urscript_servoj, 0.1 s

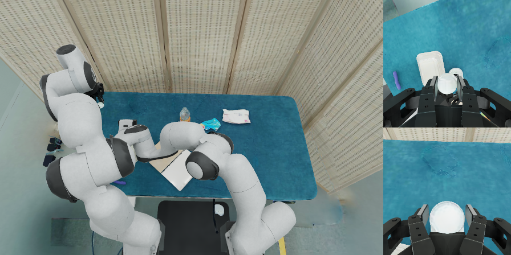R joints 33 55 29 -80 -88 130 61, 548 353 103, 71 3 -71, 5 -100 0, 56. L joints -14 6 38 -105 -4 110 -90, 542 475 347, 0 -1 -100, 94 -33 0, 29. Camera -86 15 1228, 50 1 -87, 3 -100 1
servoj([0.5729, 0.9591, 0.5056, -1.3921, -1.5407, 2.2757, 1.0620]) # right
rq_move(87) # right
servoj([-0.2402, 0.1078, 0.6571, -1.8387, -0.0753, 1.9232, -1.5707]) # left
rq_move(169) # left

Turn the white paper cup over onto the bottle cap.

servoj([0.5813, 0.9794, 0.4965, -1.3836, -1.5502, 2.2813, 1.0745]) # right
rq_move(88) # right
rq_move(254) # left
